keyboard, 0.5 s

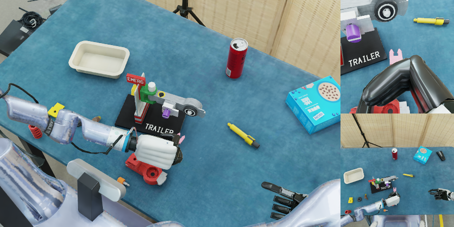R 235 965 422, -62 -4 78, 29 91 28, 43, tips -25 91 118, -43 123 140, -31 76 72, -48 78 65, -63 79 55. L 11 1046 582, 38 77 51, 79 1 -61, 17, tips 8 96 110, 30 110 137, 28 79 84, 44 75 72, 59 76 62. Camera 1135, 0 83 55, 100 0 0

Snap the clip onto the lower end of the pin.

R> z8 L> a73 r7 w77 i6 q18 l4 x17
